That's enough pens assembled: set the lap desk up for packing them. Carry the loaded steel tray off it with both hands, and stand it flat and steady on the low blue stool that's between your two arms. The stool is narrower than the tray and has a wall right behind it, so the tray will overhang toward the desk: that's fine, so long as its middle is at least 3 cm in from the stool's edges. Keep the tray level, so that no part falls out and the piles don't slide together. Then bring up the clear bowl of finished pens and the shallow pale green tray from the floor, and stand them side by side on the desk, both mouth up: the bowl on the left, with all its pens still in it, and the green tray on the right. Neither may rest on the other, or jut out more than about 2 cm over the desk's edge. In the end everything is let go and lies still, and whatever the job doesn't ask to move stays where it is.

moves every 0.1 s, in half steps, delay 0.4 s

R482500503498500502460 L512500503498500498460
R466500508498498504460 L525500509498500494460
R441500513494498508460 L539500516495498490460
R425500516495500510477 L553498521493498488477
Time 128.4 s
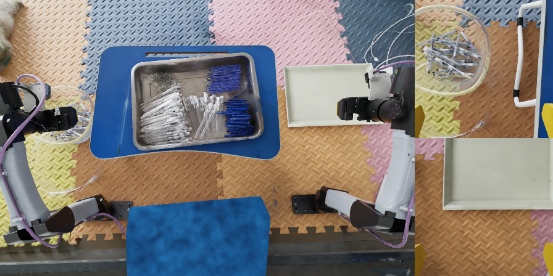C575 R612691325499591542600501502093 L384689318497590544600498509094

R437494514495504510488 L547494515495496490488
R439488511497506510500 L551494511493494488500
R435484512497508510500 L555494511493494486500
R436488510494506508500 L557494513493494486500
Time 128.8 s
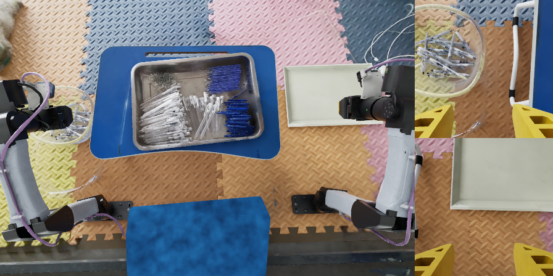C575 R605693327495592540600503505039 L388689320500590543600496508039

R428490508493504510500 L559498513491494486500
R430492508491506511500 L563498513489492485500
R434492506493506510500 L557496511489494487500
R430492508493506510500 L559496513489494485500
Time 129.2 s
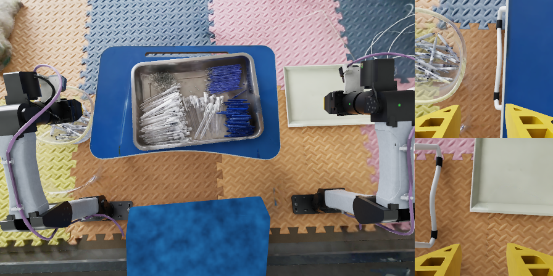C575 R593693330489592538599509508032 L396689324506591541599491507033

R428492508491506511500 L563498511489494483500
R432490510493506510500 L563498509489494483500
R428492508491506511500 L567498508489496483500
R426494506491504513500 L569496510487496481500
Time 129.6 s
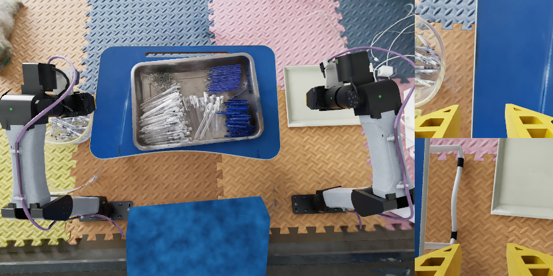C575 R580694333483593534599514509032 L406689328511592538599485508033

R428492506491504511500 L565496510487496483500
R426494506491502513500 L569498510487496481500
R422494506489502513500 L569500508487498481500
R426494504489502513500 L566500504487498483500
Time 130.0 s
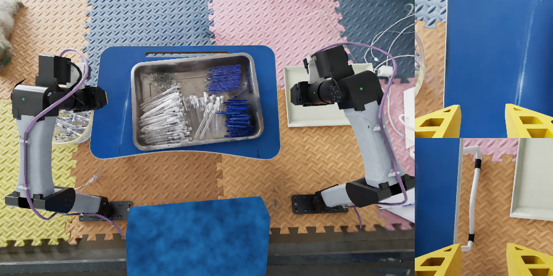C575 R568694336479593531598519508032 L414689332516592536597480509033

R434494502489502513500 L556498503487498485500
R446496495489502511500 L546500499487498487500
R456496492490500509500 L538500498489498489500
R462496492490500509500 L532500494489498491500
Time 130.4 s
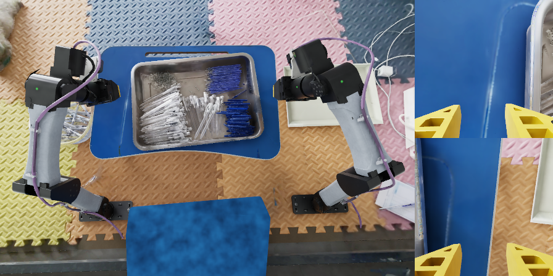C575 R556694339475592529597524508032 L424689336522592533596473510033

R467498492490500507500 L530498492491500490500
R477498491492500504500 L524498491492500492500
R479498491492500504500 L522500491492500492500
R481498489492498504500 L522500493492500492500
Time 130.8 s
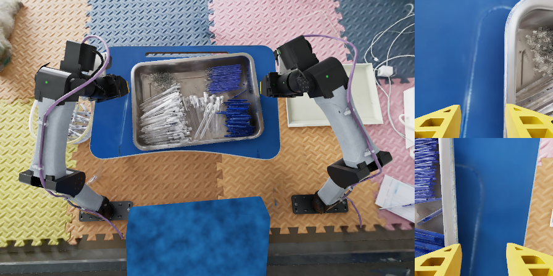C575 R547694341471592527596528508032 L430689338526591531594469512033

R477496491492498504500 L524502493492500492500
R477498491492498504500 L524502493492502494500
R477498489492498502500 L522500493492502494500
R485500487492500502500 L518500493494502494500
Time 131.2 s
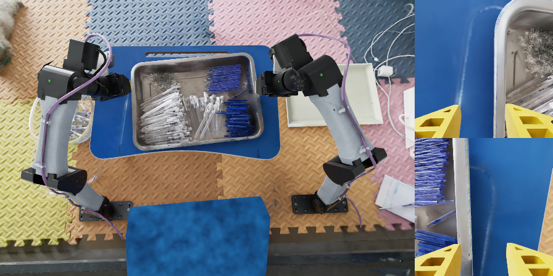C575 R543694342469591526595530507032 L432689339528591530593467513033

R491500486492500502500 L513500489492500496500
R495500486492500502500 L511502487492502496500
R497500488494498500500 L511502487494502496500
R497500488494498500500 L511502487494502496500
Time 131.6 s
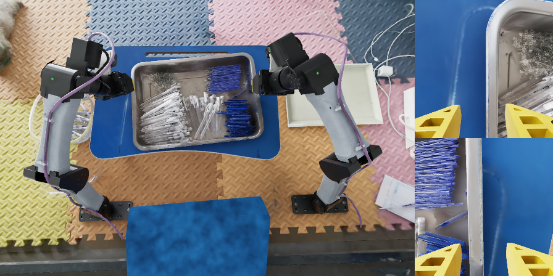C575 R541694342468591526595531508032 L434689340529591530593466513033

R497500488494498500500 L509502487494502496500
R497500490 L507502490494502496500
R498500492 L506502492
R498500496 L504502496
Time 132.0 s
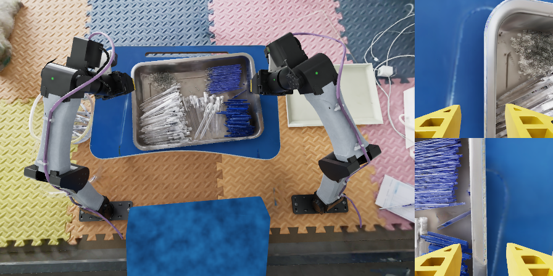C575 R540694342467591525595532507032 L435689340530591530593465513033

hold
hold
hold
hold
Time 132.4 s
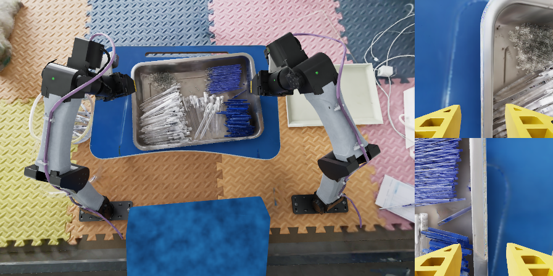C575 R540694341467592523594532507032 L435689339531591527592464513033

R492512504 L508512504
R486524509 L514522505500498502500
R486524509 L514524507
R485522515 L511522513
R485514521508502506500 L505516520508496500500
R485516521508502506500 L503518522510496499500
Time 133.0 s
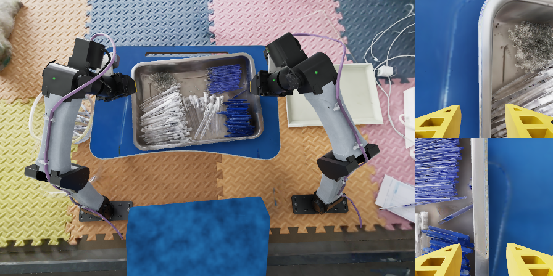C575 R540696340468592521595532507032 L437690338532592525592464514033

R487508519510500505500 L503510518512498499500
R487498517512500507500 L503502516514498499500
R487496517512500507500 L501494516514498499500
R489496515512500507500 L501494514514498499500
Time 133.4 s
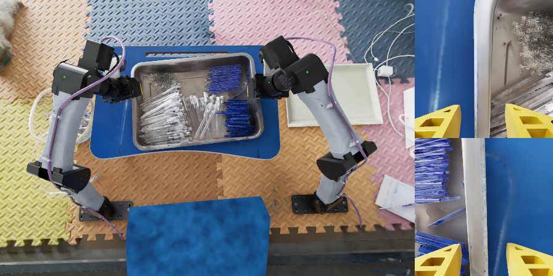C575 R539701340469594518595530506032 L439695338531593522592465515033

R491494515512500507500 L501494512514498499500
R493488512512500507500 L498494508512498501500
R495480510512502507500 L496488506514498501500
R496478508512500507500 L494482506514498499500
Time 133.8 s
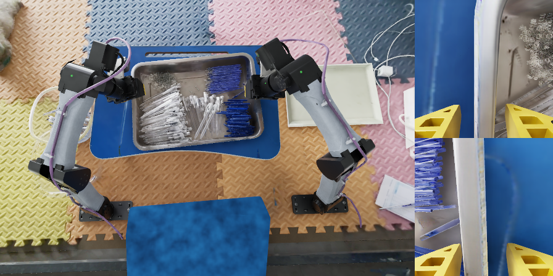C575 R537705342469594517595530506032 L440699340531593521592465516033

R496478506512500505500 L492482506514498501500
R498478506512500505500 L492478504514498501500
R498478506512500505500 L492478504514498501500
R500478506510502505500 L492480502512498499500
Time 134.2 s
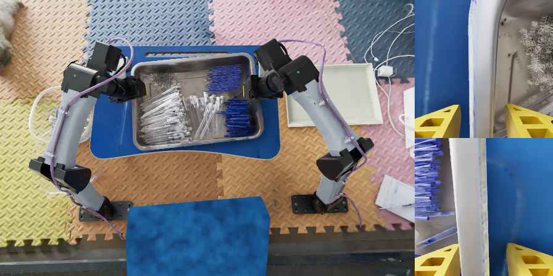C575 R536706343469594517595530506032 L441701341531593521592465516033

R502480504508502504500 L494484502508500500500
R502486504506502502500 L496492502
R502496502 L498500504
L498504504
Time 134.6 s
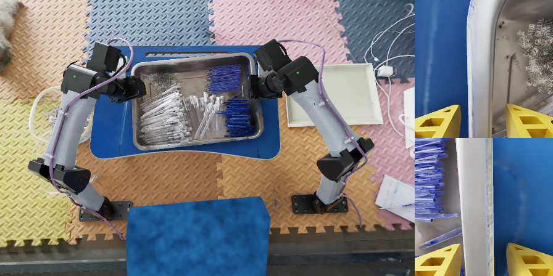C575 R536706343468593519595532507032 L441699341532592524592464515033

R502504502 L498502504
R502504500 L498502502
R502504500
R502504500
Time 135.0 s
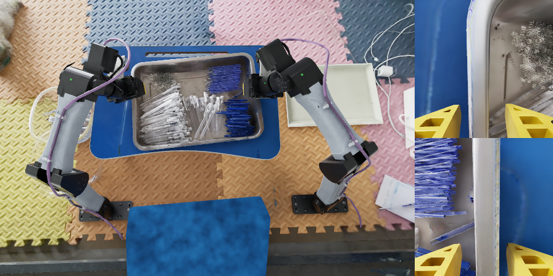C575 R535703343466591522594533507032 L440698341532591526592464514033

R502504500
R502504500
R500504500
hold
R500504500498498500467 L500502502500500502468
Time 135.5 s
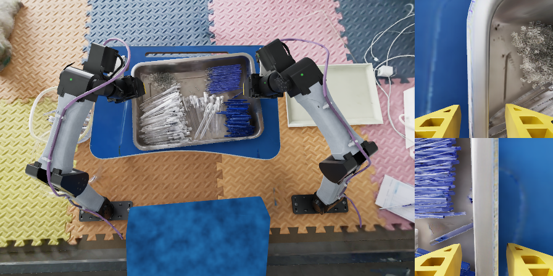C575 R536703343466591523594533507032 L440698341532591526592464514033

R500504500498498500467 L500502502500500502468
R500504500500498500486 L502502502500500500488
R500504498500498500486 L502502502500500498488
R500504500500498500486 L502502502500500498488
R500490494 L504488498
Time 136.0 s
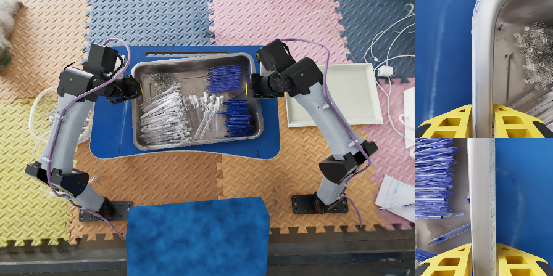C575 R536703343467592523594533506014 L440698341531591527592465514013

R499478490 L504476492
R499466488498498498490 L503466490498500498490
R499456486 L501456486
R499466486 L499464486
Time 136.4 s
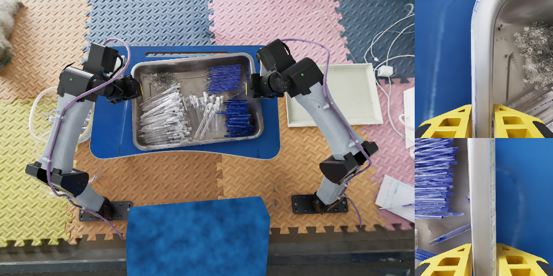C575 R536703343466591523594533506014 L440698341531591527592465514013

R499482486 L499478486
R499492488 L501488486
R499494490 L501490490
R500492492 L502490492
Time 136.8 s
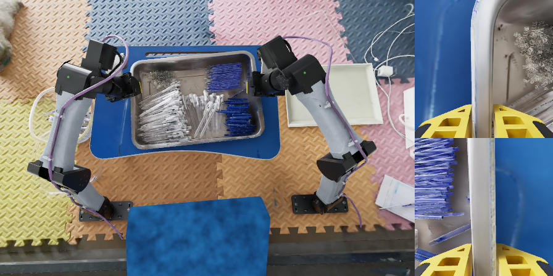C575 R536700343466591523594533506014 L440695341531591526593465514013

R500492492 L502490492
R502494494 L502492494
R502498496 L502494496
L504494498
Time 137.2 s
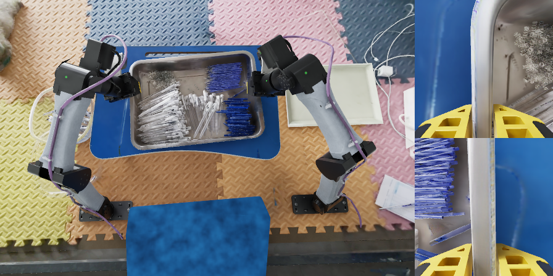C575 R536699342466591522594534506014 L440694340531592526593465514013

L502494500
L502496500
L502496502
hold
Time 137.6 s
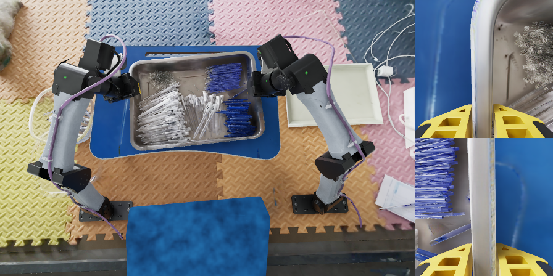C575 R536698342466592521594533506014 L440693339531592525593465514013

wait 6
R501502486 L501498488
R502502470 L503498476
R503502444500500498490 L503500452500500500490
R506496420 L506494430
R505486404504504502490 L505480418510502497490
R504484398506504502490 L507470417514502493490
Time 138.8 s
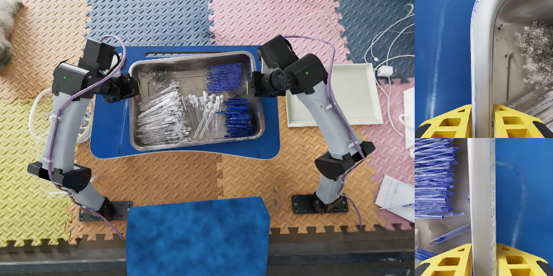C575 R536698341466592521594533506014 L440693339531592524593465514013

R505488412504506502490 L508472433516502493490
R505494416502506502490 L509480441516502493490
R505502416498506502490 L511488441514502493490
R505506418498506502490 L511492445512504491490
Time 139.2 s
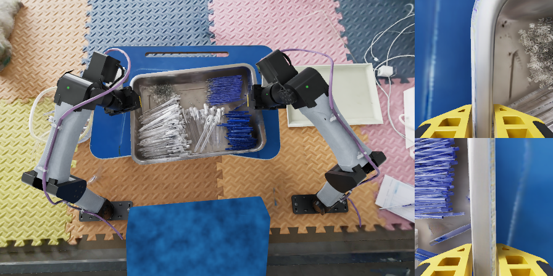C575 R536699330467592520595532506014 L440696327528594518594469516013

R507504413498508502490 L511492443514504491490
R507506409498508502490 L513492441514504491490
R507506413496508500490 L513492443512502491490
R507506413496508502490 L515492443512502491490
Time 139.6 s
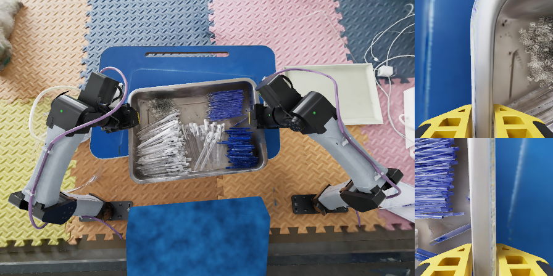C575 R536697316467592522595532506014 L440694314528594519594469514013

R507510409494508500490 L515496441510502491490
R509516409492508500490 L515500441506502492490
R509516407490508501490 L515502437506502492490
R509516407490508501490 L517502437506502492490
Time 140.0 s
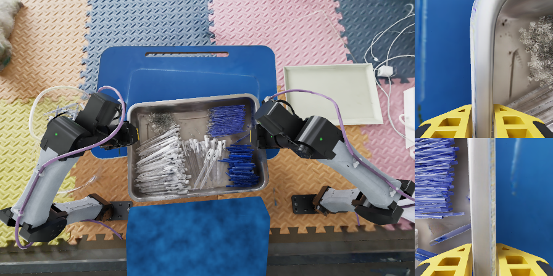C575 R537696302468591526595532506014 L440692301529593522594468512013

R509516411488508501490 L517504443506502492490
R509518409488508501490 L517502443506502494490
R509518407488510501490 L517504445506500494490
R509518411488510501490 L519504449508500494490
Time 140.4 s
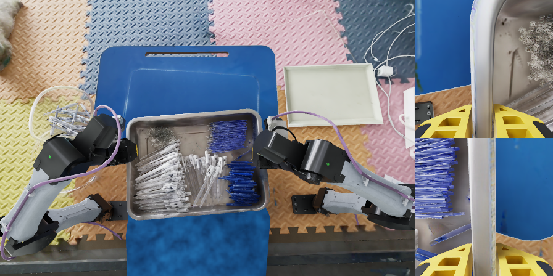C575 R537695290468591528595532505014 L441692289529593522594468510013

R509518409488510501490 L519506449508500494490
R507520407488512501490 L519506449508498494490
R507518413488512499490 L519506453508498494490
R507528413488512499490 L519516451508496494490
